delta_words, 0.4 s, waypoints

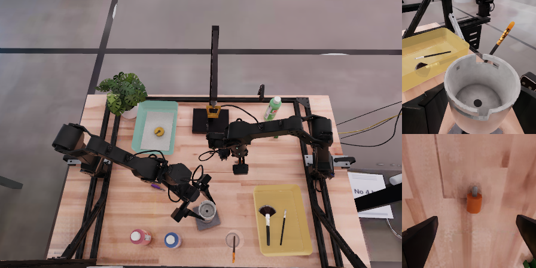R 155 962 342, 18 98 0, 1 0 100, 80. L 11 856 118, 73 43 -54, -60 0 -80, 58. Camera 1025, -1 90 43, 100 1 0

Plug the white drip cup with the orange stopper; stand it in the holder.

R down 4 tipaway 0 close 38 L right 0 tipaway 0 close 13
